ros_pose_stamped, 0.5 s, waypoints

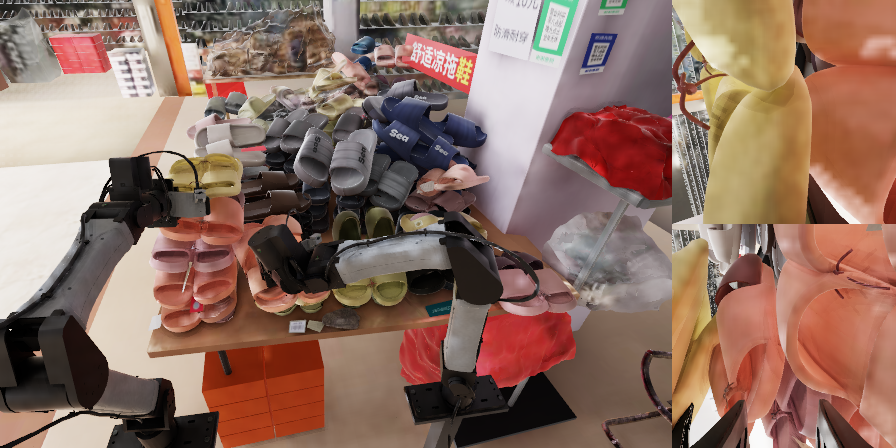R 261 85 202, 88 35 -31, -27 -16 -95, 35. L 376 285 284, 92 -6 -39, -39 3 -92, 17. Camera -367 6 711, 80 -11 -58, -14 -99 0
right_pose: {position: {x: 0.2613, y: 0.0855, z: 0.2016}, orientation: {x: -0.681, y: 0.439, z: -0.340, w: 0.478}}
right_gripper: {position: 0.0354}
left_pose: {position: {x: 0.3760, y: 0.2846, z: 0.2845}, orientation: {x: -0.568, y: 0.611, z: -0.401, w: 0.378}}
left_gripper: {position: 0.0169}

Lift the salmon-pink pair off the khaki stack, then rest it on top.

right_pose: {position: {x: 0.2843, y: 0.0918, z: 0.1904}, orientation: {x: -0.679, y: 0.444, z: -0.352, w: 0.467}}
right_gripper: {position: 0.0345}
left_pose: {position: {x: 0.3757, y: 0.2847, z: 0.3012}, orientation: {x: -0.569, y: 0.615, z: -0.397, w: 0.374}}
left_gripper: {position: 0.0000}
